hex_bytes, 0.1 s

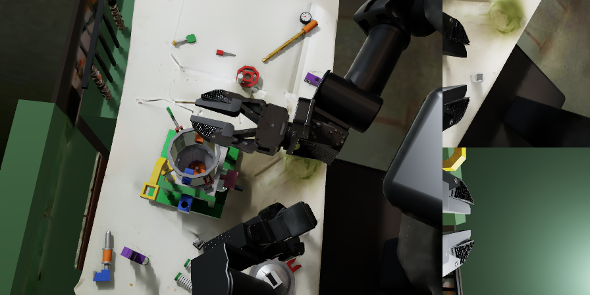R -40 816 322, -96 0 27, 27 1 96, 23. L 146 987 127, 52 82 24, 41 0 -91, 38. Camera 1105, 0 96 30, 100 0 0

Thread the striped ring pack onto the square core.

800800800800800800B797FC81383E7EE7D6803857
